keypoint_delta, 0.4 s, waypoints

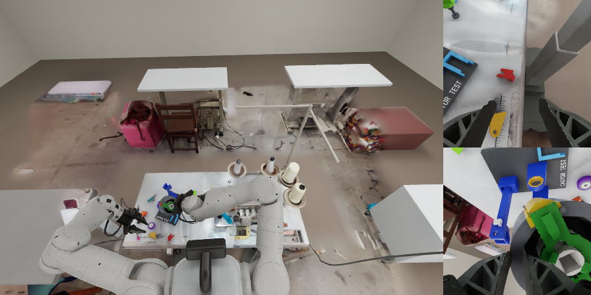R -268 948 452, -56 67 48, -58 9 -81, 13. L -441 1044 336, 60 79 -14, 10 -25 -96, 49. Camera 1216, -2 75 66, 100 2 0

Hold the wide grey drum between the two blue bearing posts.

R501489510483487495499486515 L554447510572443565500494543
